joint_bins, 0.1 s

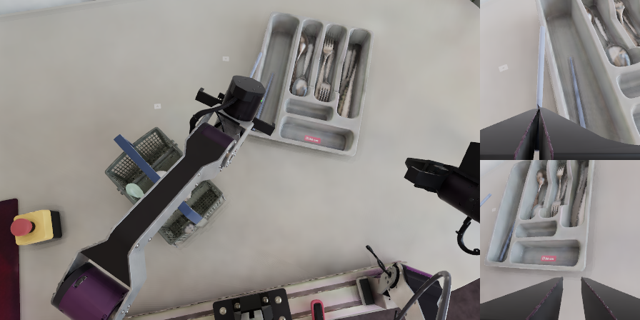R joints -30 50 48 -54 -27 1, 226 -341 218, 64 11 -76, -27 -90 -35, 15. L joints -42 123 95 -18 -15 3, 452 -64 143, 68 -26 -68, -55 -80 -25, 3. Camera 147 -1 762, 26 -5 -96, -19 -98 0

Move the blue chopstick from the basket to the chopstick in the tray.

128 128 128 128 128 128 48 124 134 126 142 123 120 0
